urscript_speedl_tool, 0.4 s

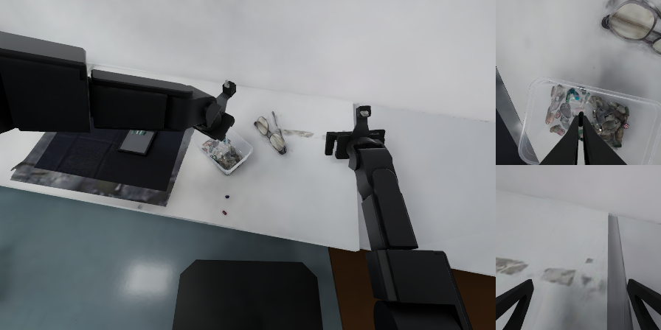R 299 520 378, 10 56 82, 99 -14 -3, 99. L -66 502 370, 18 94 28, 85 -1 -53, 4. Base. Camera 580, 2 88 47, 100 -2 0

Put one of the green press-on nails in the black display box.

speedl(in_tool([0.000, 0.000, 0.000, 0.00, 0.00, 0.00]), a=5) # right
rq_move(3) # right
speedl(in_tool([-0.055, -0.101, -0.027, -0.04, 0.00, 0.00]), a=5) # left
rq_move(255) # left
set_base([0.000, 0.000, -0.004])
